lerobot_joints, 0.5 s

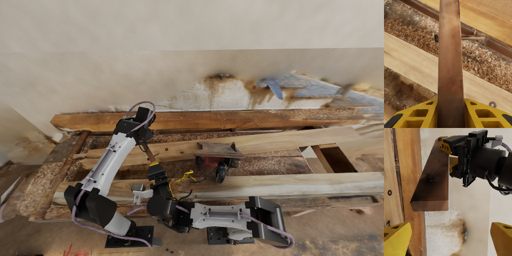R joints 80 76 44 25 63 -83, 202 85 283, 95 30 -6, 6 0 100, 74. L joints -17 95 97 -67 -27 -42, 386 193 259, 50 33 -80, 53 -85 -1, 21. Camera -61 -54 871, 63 -1 -78, -3 -100 0
{"right_j1.pos": 80.5, "right_j2.pos": 75.7, "right_j3.pos": 43.5, "right_j4.pos": 25.2, "right_j5.pos": 63.0, "right_j6.pos": -82.9, "right_grip.pos": 79, "left_j1.pos": -16.9, "left_j2.pos": 94.5, "left_j3.pos": 96.9, "left_j4.pos": -66.6, "left_j5.pos": -27.0, "left_j6.pos": -42.2, "left_grip.pos": 22}

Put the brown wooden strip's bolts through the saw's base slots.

{"right_j1.pos": 80.6, "right_j2.pos": 78.1, "right_j3.pos": 41.5, "right_j4.pos": 27.9, "right_j5.pos": 61.2, "right_j6.pos": -84.8, "right_grip.pos": 78, "left_j1.pos": -16.9, "left_j2.pos": 94.5, "left_j3.pos": 96.9, "left_j4.pos": -66.5, "left_j5.pos": -27.0, "left_j6.pos": -42.1, "left_grip.pos": 0}
